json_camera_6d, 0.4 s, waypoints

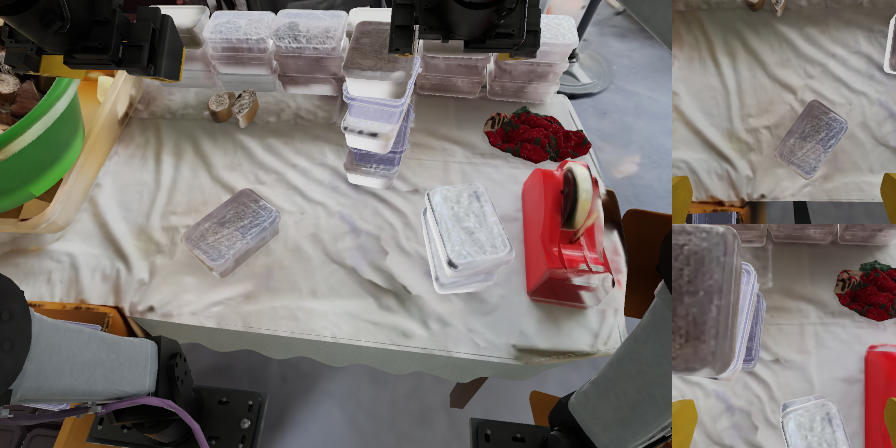R 137 -200 485, 13 4 99, 99 8 -13, 93. L -221 -160 440, 10 13 99, 99 7 -11, 93. Camera 566, -5 -58 -81
{"right": {"position": [0.137, -0.200, 0.485], "rotation": [0.089, -0.996, 0.027, 0.987, 0.085, -0.134], "gripper": 0.093}, "left": {"position": [-0.221, -0.160, 0.440], "rotation": [0.086, -0.989, 0.121, 0.991, 0.073, -0.110], "gripper": 0.093}}

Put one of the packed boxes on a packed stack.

{"right": {"position": [0.067, -0.234, 0.519], "rotation": [0.099, -0.994, -0.038, 0.982, 0.104, -0.157], "gripper": 0.093}, "left": {"position": [-0.221, -0.160, 0.440], "rotation": [0.086, -0.989, 0.121, 0.991, 0.073, -0.110], "gripper": 0.093}}
